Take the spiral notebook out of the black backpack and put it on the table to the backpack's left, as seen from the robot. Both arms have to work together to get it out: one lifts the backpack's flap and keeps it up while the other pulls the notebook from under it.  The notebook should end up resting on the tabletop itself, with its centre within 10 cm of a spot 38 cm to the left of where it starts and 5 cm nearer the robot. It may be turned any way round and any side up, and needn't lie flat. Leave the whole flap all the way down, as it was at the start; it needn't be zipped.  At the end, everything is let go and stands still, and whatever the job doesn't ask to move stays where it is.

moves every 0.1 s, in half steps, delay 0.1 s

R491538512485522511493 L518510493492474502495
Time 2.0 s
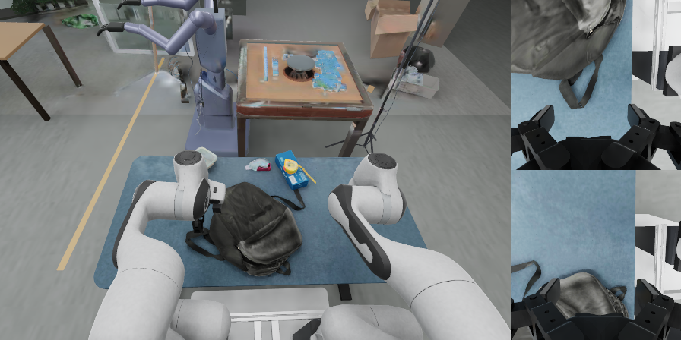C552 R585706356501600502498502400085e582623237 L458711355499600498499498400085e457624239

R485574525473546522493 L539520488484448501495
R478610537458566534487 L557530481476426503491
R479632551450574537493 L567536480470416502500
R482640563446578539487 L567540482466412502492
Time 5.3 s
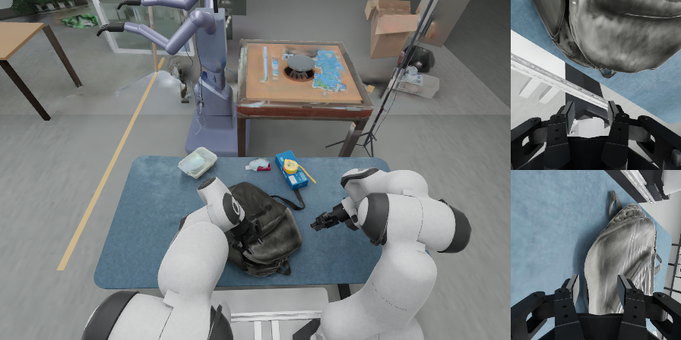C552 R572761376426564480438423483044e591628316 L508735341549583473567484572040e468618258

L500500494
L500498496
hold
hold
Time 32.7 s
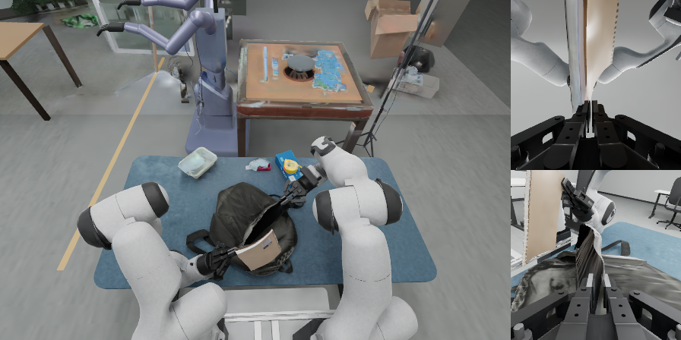C552 R535740395421534450443489582009e571646335 L488721333574435513487505599003e419651330

L443474441510490503497
L436474430512490503497e476478459
L445476443510490503497e482478465
L437478448510488503497
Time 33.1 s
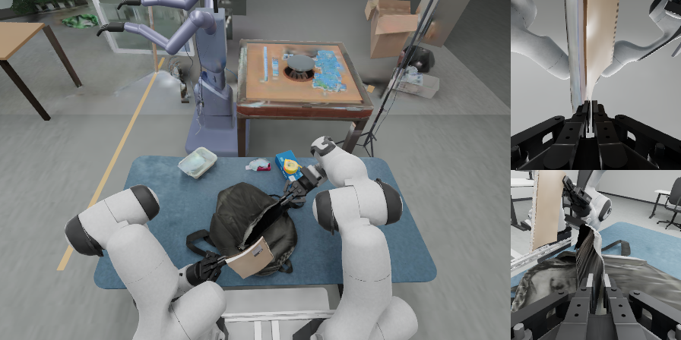C552 R535740395421534450443489582009e571646335 L480721325574435516484506598003e414651326

L433480450512488503497
L427480448512488501497
L415484475512488501497
L406488503510488503497
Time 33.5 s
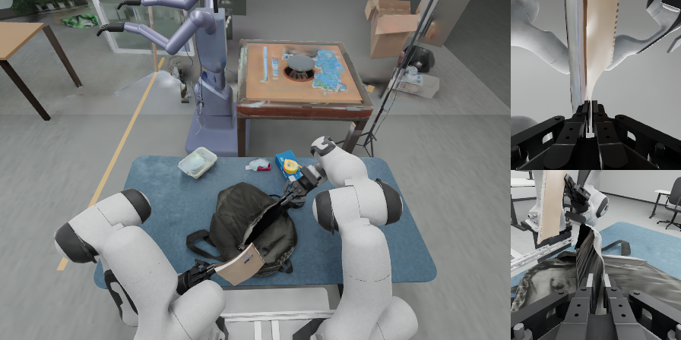C552 R535740395421534449443489582009e571646335 L471720318573435520479506598003e410651322

L405492521512490503497
L406496535512494503497
L407496543510496503497
L407498551508496502497
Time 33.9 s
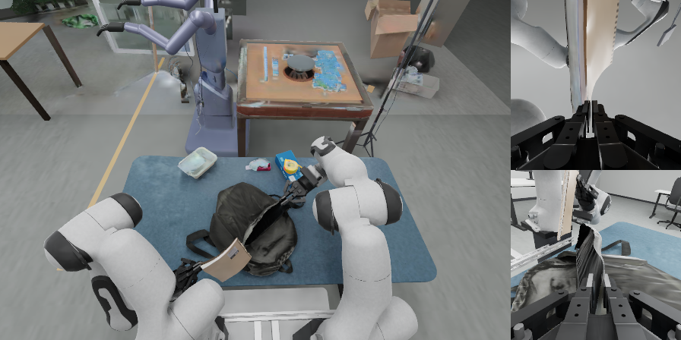C552 R535740395421535449443489582009e571646335 L459720321572435523473505596003e406651318

L423498544506494502497
L423500552506492502497
L421502556504490500497
L412504563504488500497
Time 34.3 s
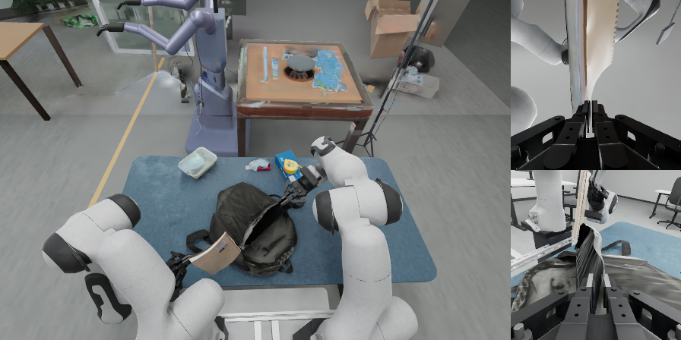C552 R535740395421535449443489581009e571646335 L449720327573435523472503596003e405651317

L423504552504490498497
L419508551504490498497
L415508555502488498497
L406510563502488498497
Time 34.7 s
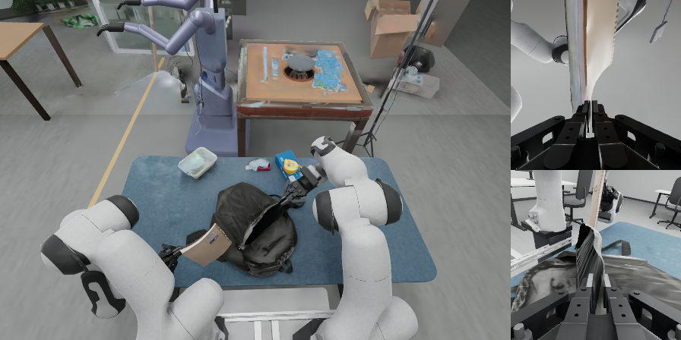C552 R535740395421535449443489581009e571646335 L440720334573436525469502595003e404652317

L421508550504490498497
L419506549504490498497
L415506553504490496497
L406506561504488496497
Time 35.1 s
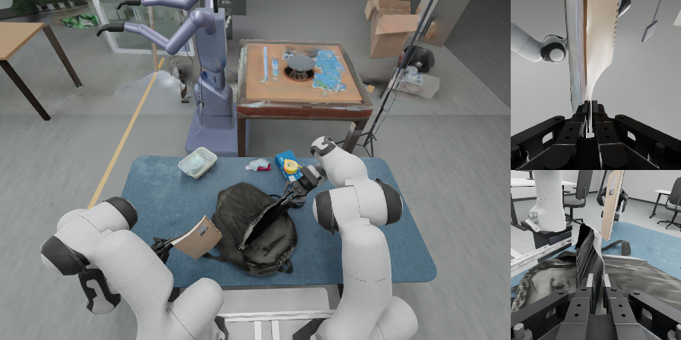C552 R535740395421535449443489581009e571646335 L430722342572436528466503594003e402655317

L419504549504490498497
L417506549506492498497
L413504551506490498497
L404504559506490498497
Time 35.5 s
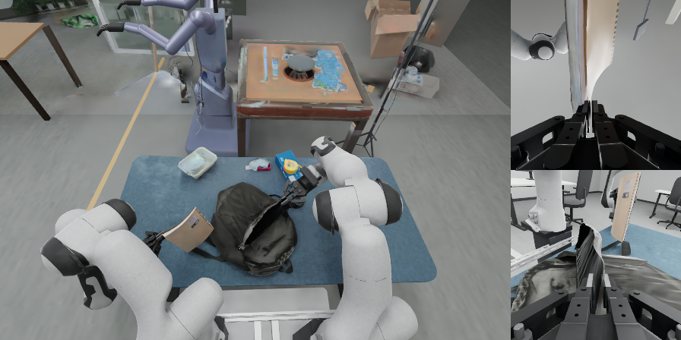C552 R535740395421535449443489581009e571646335 L421723349571436531463504593003e400658318

L419502545506492498497
L417502545506492498497
L415502549506492498497
L407502557506490498497
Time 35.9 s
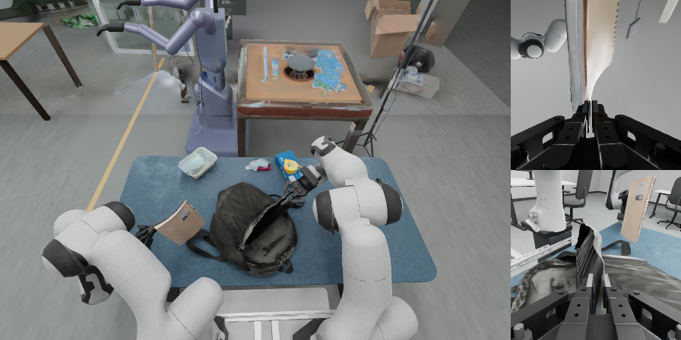C552 R535740395421535449443489582009e571646335 L411724357570437534459504591003e398662318

L419500543508492498497
L417500543508492498497
L415500547508492498497
L407498555508492498497
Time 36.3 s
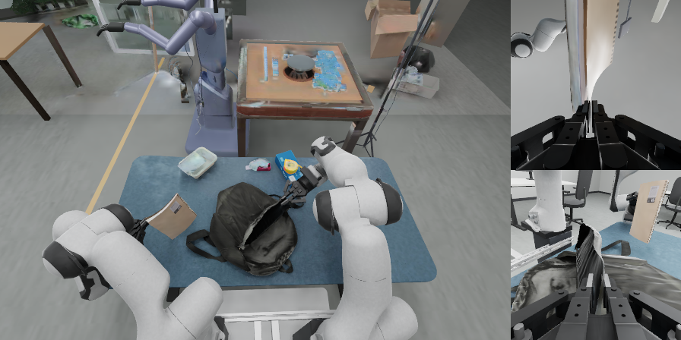C552 R535740395421535449443489582009e571646335 L401725364568437537456505590003e396666318

L421496544508494498497
L419496543510494499497
L415496547510492499497
L405502557510492501497
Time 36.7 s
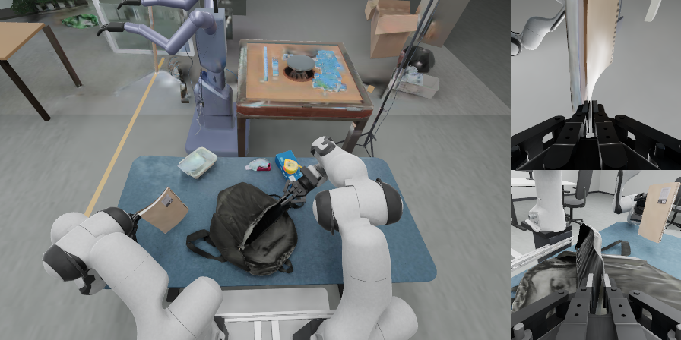C552 R535740395421535450443489582009e571646335 L392725371567437540453505588003e394670318

L421504546510494501497
L419510551510494503497
L417514555508492502497
L414512559508492502497
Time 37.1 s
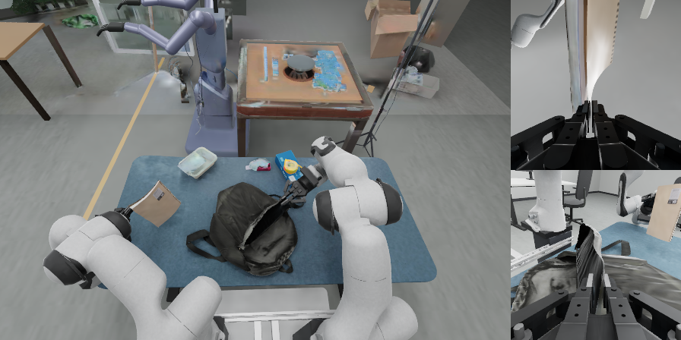C552 R535740395421535450443489582009e571646335 L382726378565436541451505587003e391676317

L429506544508494504497
L444512539510494509497
L456516536509494513497
L464518534509494513497
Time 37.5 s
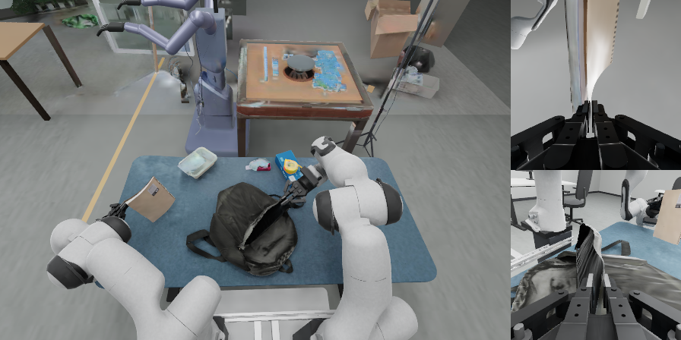C552 R535740395421535450443489582009e571646335 L374729384566437542449504586003e389683317

L474518529509496513497
L483514523509496513497
L487512517509496511497
L491510516509496511497
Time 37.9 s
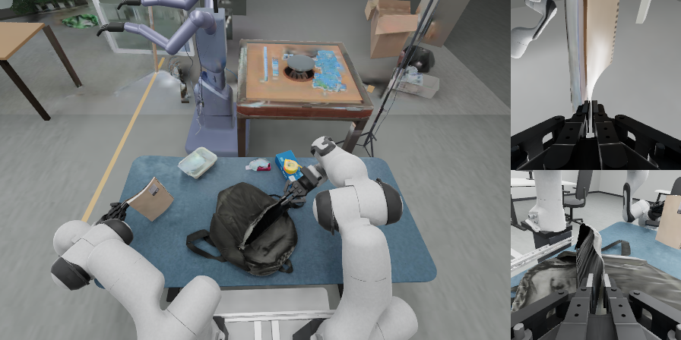C552 R535740395421535450443489582009e571646335 L373734387568440542449501586003e388688317

L495508516509496513497
L497508516511496513497
L501508514511496515497
L499506512509496515497
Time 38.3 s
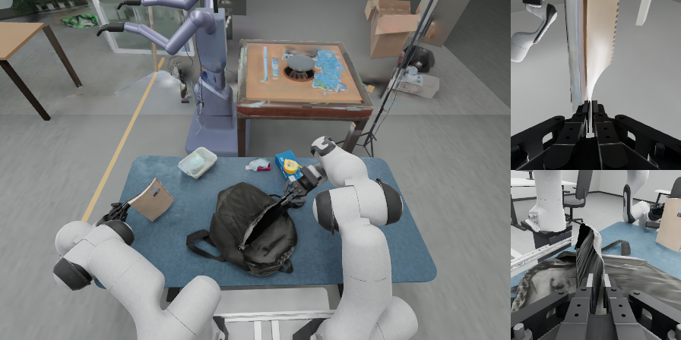C552 R535740395421535450443489582009e571646335 L373736388569441542448500585003e388690318

L499504510509498513497
L498502508507498510497
L498500506507498510497
L498500506507498510497
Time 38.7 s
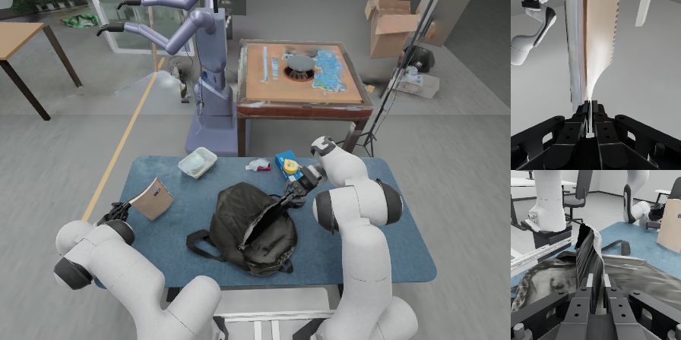C552 R535740395421535450443489582009e571646335 L373736389570442542447499585003e389690318

L498500506509498511497
L498500504509500511497
L498500504508500508497
L498500504508500508497
L498500504508500508497
L498500504508500508497
L498500504508500508497
L498500504508500508497
L498500504508500508497
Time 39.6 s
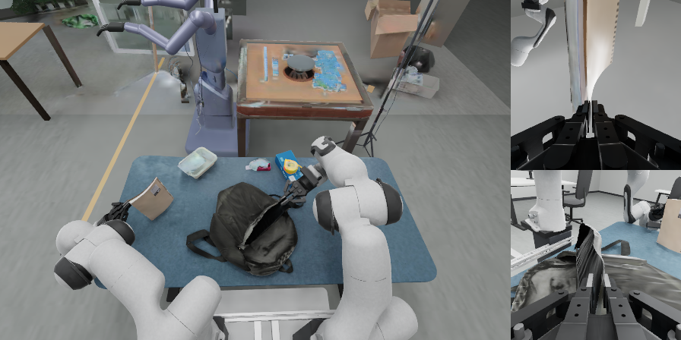C552 R535740395421535450443489582009e571646335 L373736389570442542447498585003e389691318

L498498502506500506497
hold
hold
L498498496
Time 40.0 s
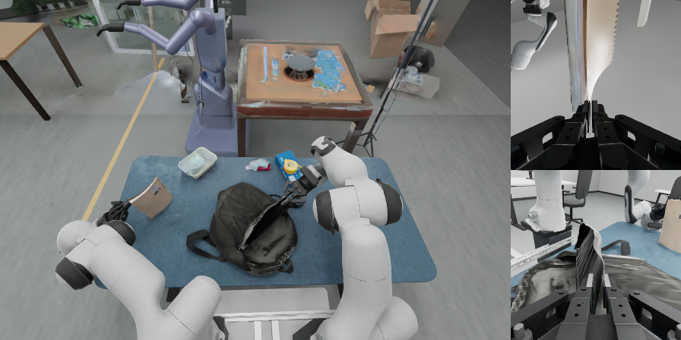C552 R535740395421535450443489582009e571646335 L373737390571443541447494585003e389692318

L500498496
R498512492502496502491 L519500481509506515497
R499524484504490502491 L540502468516510527497
R505532476510490509514 L555504457522514535497
R514540471515490513511 L563508456522516541497
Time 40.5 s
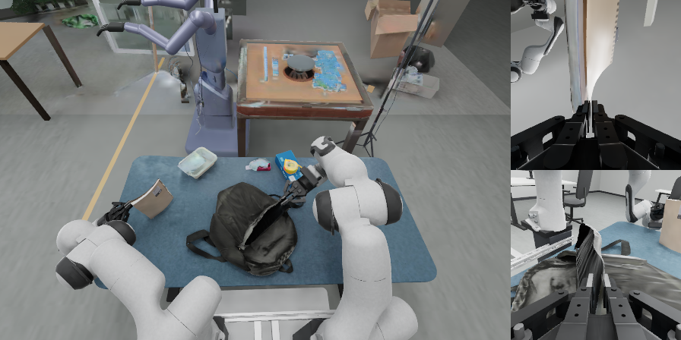C552 R535741395421535449443488581009e571646336 L376737387576446535450486586003e389691319

R526540461523490523511 L567510456519516545497
R535538456530492530500 L569510456519516545497
R541532452534492536500 L563514454519516545497
R543526450538494538500 L559516451522514541497
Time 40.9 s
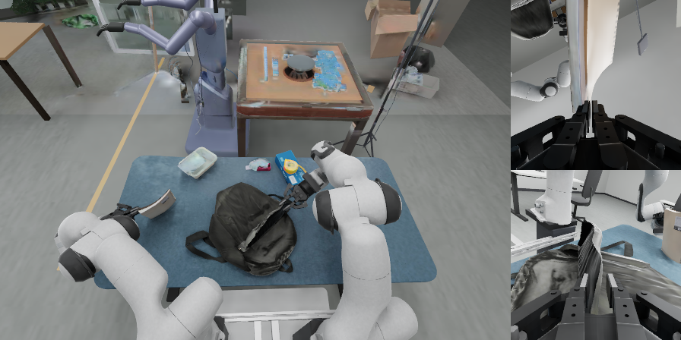C552 R537745392421533449440474576020e572647336 L385738380589459520464464586003e392688322

R541524450540494538500 L547524447526514538497
R539522450540494538500 L541528442528512536497
R535526452542492538500 L536534438528512534497
R533528454542492536500 L534536436530512534497
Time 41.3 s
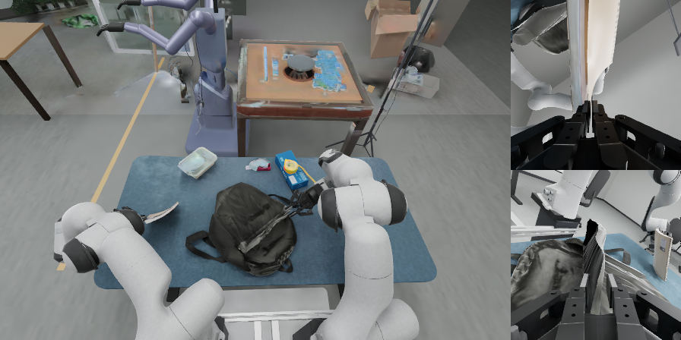C552 R544749387417528452445449566020e575647337 L392742372597475504482445582003e395683326

R531532456544492537505 L534538436530514534497
R530538458544492535505 L534538434530514534497
R530544460544490533507 L534538432528516534497
R530548462544490531500 L532536430528516534497
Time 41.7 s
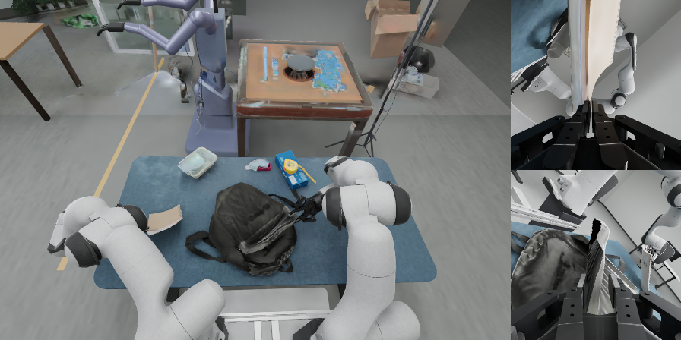C552 R548753382414524455453428551025e578648338 L395749364599491491499429570003e398679328

R528552468547490527505 L524538429530518530497
R526554471549490525500 L518538427530520528497
R522554473549490523506 L510540426531522526497
R522554473549490521500 L504542426531522524497
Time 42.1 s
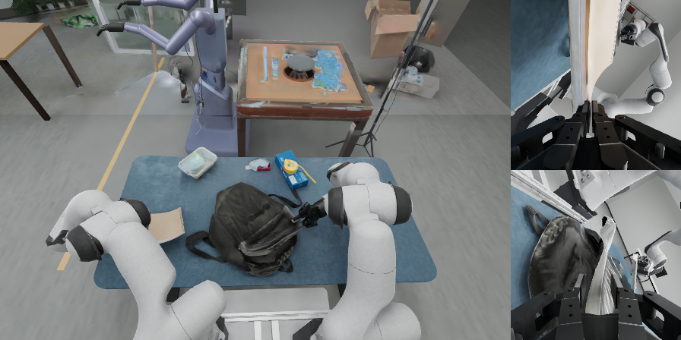C552 R552760379413524456461413529030e581651340 L396757356598508480518418554003e402673329

R515548475549494515509 L502544426531522522497
R511540477550500509505 L502542428529522522497
R507524480536502504500 L507526442519516515497
R501516482534508502505 L511522449517512515497
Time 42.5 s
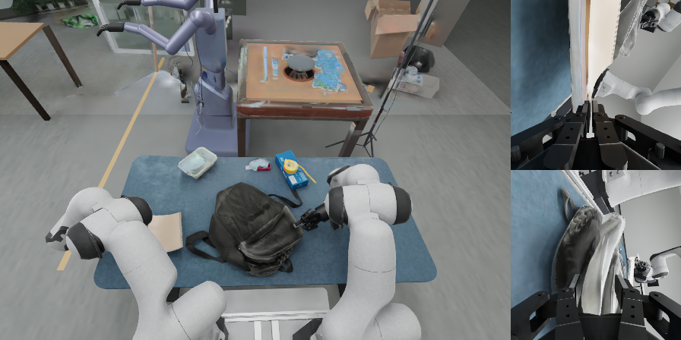C552 R555768377414530459465407506039e582652341 L393765349593523472532412535003e404669330

R495506488532512500505 L513520453515510513497
R493502490532514500505 L515522453517508513497
R493504488526512498500 L517518455513506511497
R493506486518508497500 L517514457509504511497
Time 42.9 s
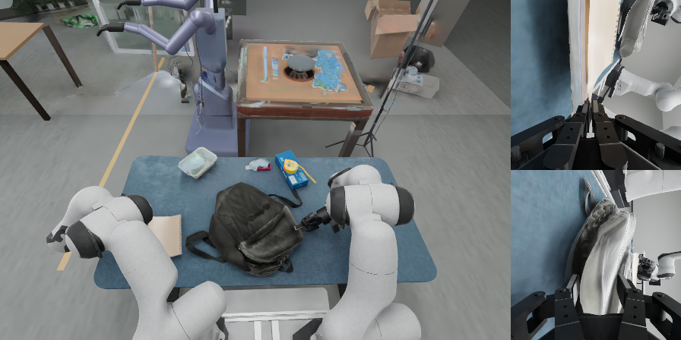C552 R556771377414537466463407494043e582649339 L392770345590532470539411523003e405666329

R493510488514506497500 L518508459508504508497
R495512490512506497500 L518506463506504508497
R495514490510506497500 L518506463506504508497
R497514490510506497500 L518506465506504508497
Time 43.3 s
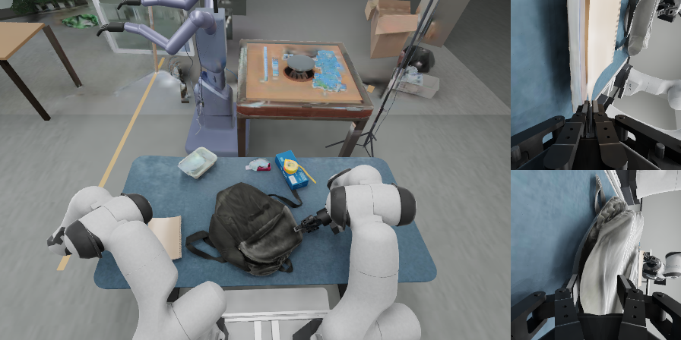C552 R556774377415541469460409489043e581647338 L391774343588536470542411516003e406664329

R497510490508506498500 L518502465504502508497
R497504490508506500500 L518498467500502506497
R495500490506506502500 L518496469
R495498490506506502500 L518496471
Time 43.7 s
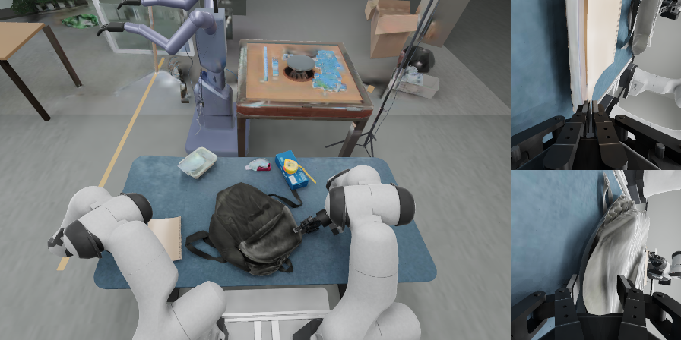C552 R556776377415544470458410488043e580647338 L391775342587539471544411513003e406663328

R494496492506504502500 L518496473
R494496492506504502500 L518496473
R494496492506504502500 L518496473
R494496492506504502500 L517496477
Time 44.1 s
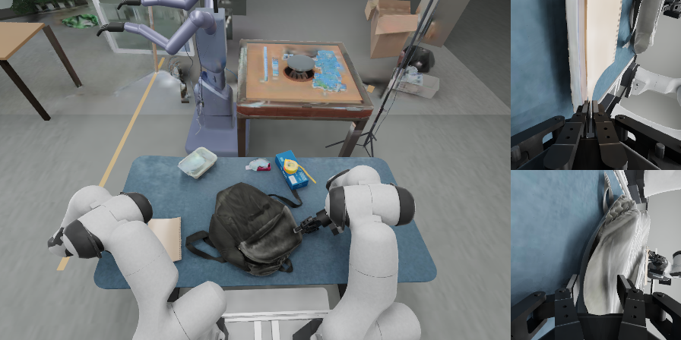C552 R556776377416544470457410488043e580647338 L391775342586540470546412512003e407662328

R496496492506504502500 L517498481
R497494490504504502500 L515500487
R498494492 L512500493
R498494492 L510500497
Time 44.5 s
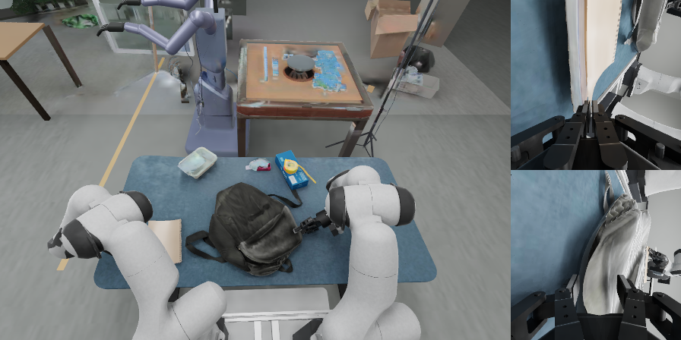C552 R555776376415544471458410487043e580647337 L392774339586542469547413513003e408659327

R500496494 L508500498
R500496494 L508500498
R500496496 L508500500
R500496496 L508500500
R500496496 L508500500
R500496496 L508500500
R500496496 L506500500
R500496496 L506500500
R500496496 L506500500
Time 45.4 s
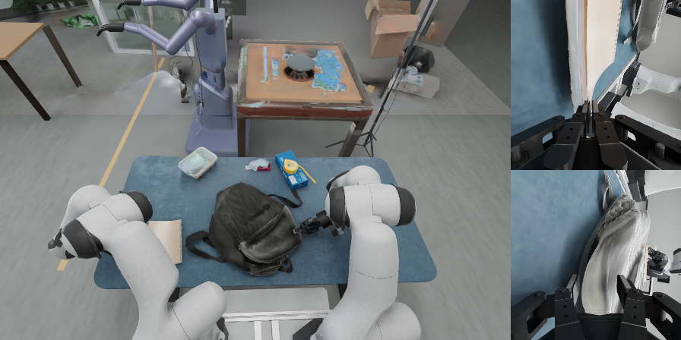C552 R555776376415544472458410487043e580647337 L393774339586541469547412513003e408659327

L506500500
R520496505502500498500 L506496500500498498514
R537494510 L506494500500498498511
R555488515502500494500 L488490507500498498517
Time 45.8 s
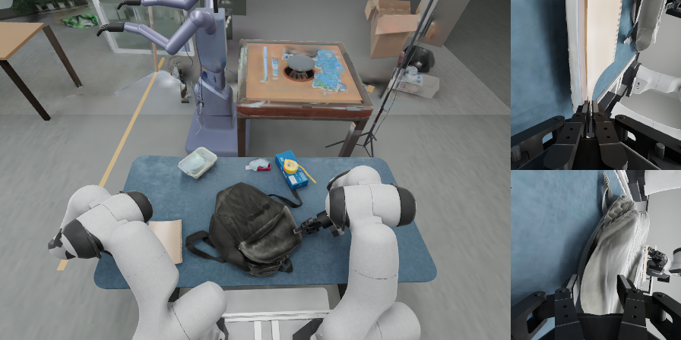C552 R556775376415544473458410487043e580646336 L393774338586541469546412513008e408659327

R567484518502498492500 L467484516500498498507
R571462518501496490500 L438468527500498498515
R571444518501494490500 L416452535500498498511
R569426520501494490500 L406420539500498498520
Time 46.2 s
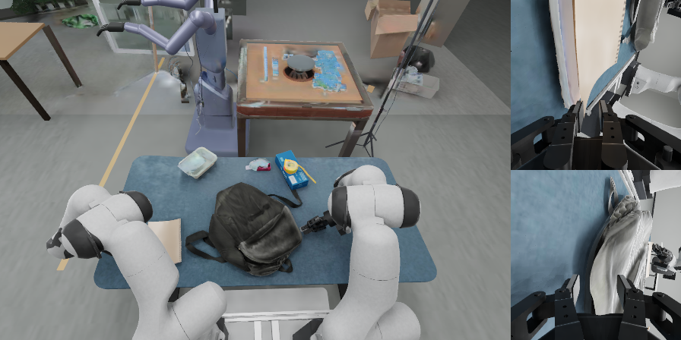C552 R564773378416548476454413485043e581644335 L391772339586541470546412513024e408659327

R567414518499496488500 L404398535498498498511
R549434513494496492500 L426422526498498498509
R532456506492496494500 L451454517
R516482499490496495500 L473482510
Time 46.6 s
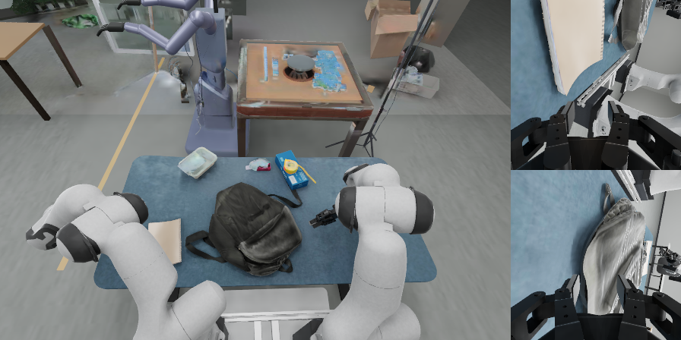C552 R572762381418553478450415481043e583638330 L380760343586541470546412512040e406659325

R510500493490496497500 L486494505
R509506490490496497500 L490496505
R509506490490496497500 L490496505
R508504492490494497500 L490498505
R510504493490494497500 L490498505
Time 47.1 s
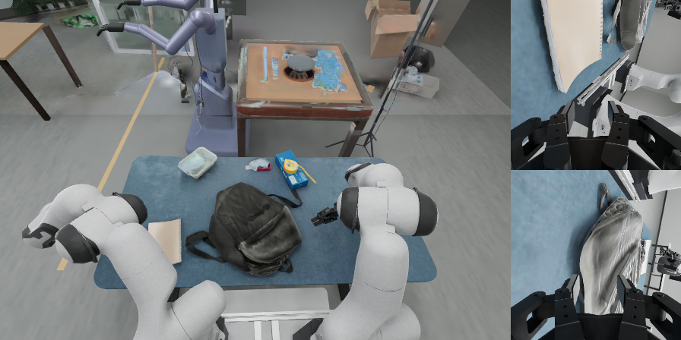C552 R573761382418553478450415481043e584637328 L379759344586542470547412512040e405659325

R510504493490494497500 L488498505
R510504493490494497500 L488500505
R510504493490496497500 L488500505
R508504492490496497500 L488500505
R508504496490496497500 L488500505
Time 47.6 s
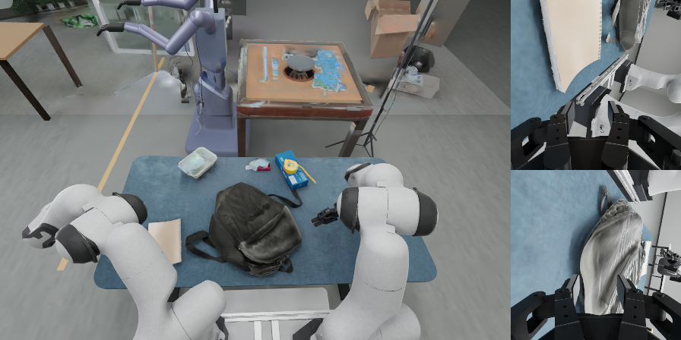C552 R573761381419553477450416481043e584637328 L379758344586541470546412512040e405659324

R508504498492496500500 L488500505
R508502498492496500500 L488502505
R508504500492498500500 L490502503
R508504500492498498500 L494504504
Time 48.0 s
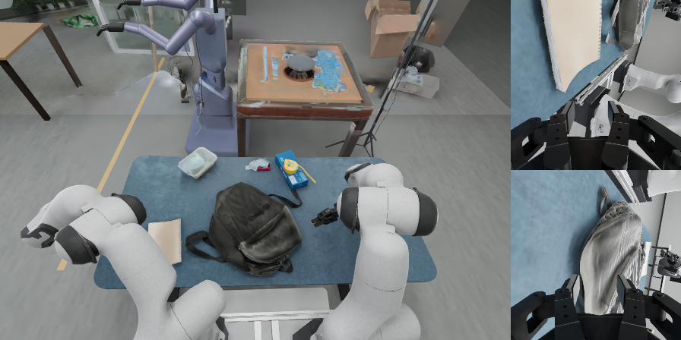C552 R573761381419553477450415482043e584637328 L378758344587541470546412513040e404660324

R508504500492498498500
R508504500494498498500
R508504500494496498500
R508504500494496498500
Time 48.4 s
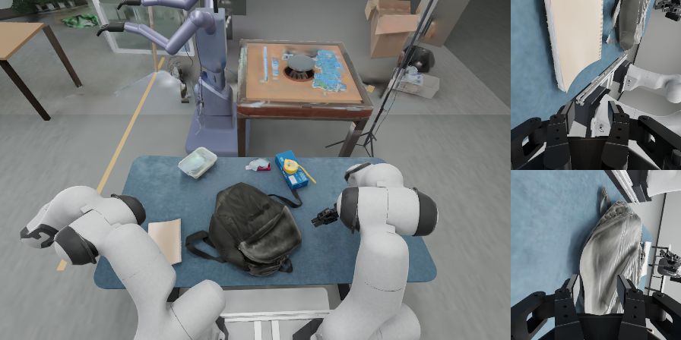C552 R573761381419553477450415482043e584637328 L378758344587540470545412513040e403661324

R508504500494496498500
R508504502494498500500
R508504502494498500500
R508504504494498500500
R506504502494498500500
R506504504494498500500
R506504504
R506504504
R506504504
R506504504
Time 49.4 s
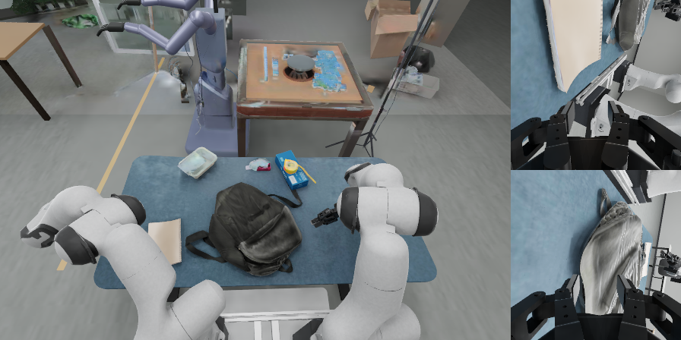C552 R573761380419553476449415483043e584637328 L378758344587540470545412513040e403661324

R506504504
R506504504
R504506504
R502506502
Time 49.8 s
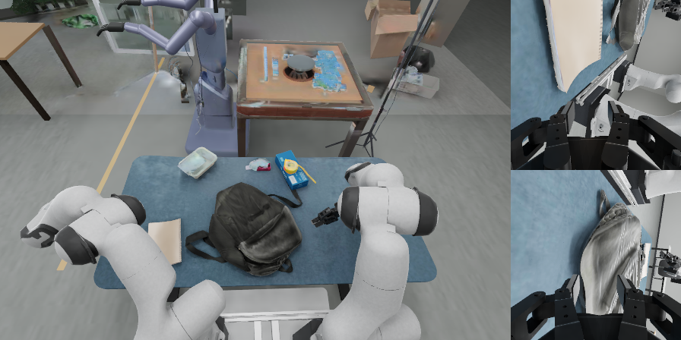C552 R574761381419553475450415484043e584637329 L378758344587540470545412513040e403661324

R500504502
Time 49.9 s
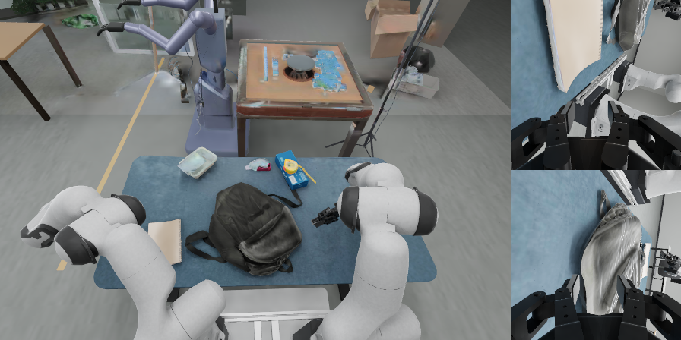C552 R574761381419553475450415484043e584638329 L378758344587540470545412513040e403661324

done
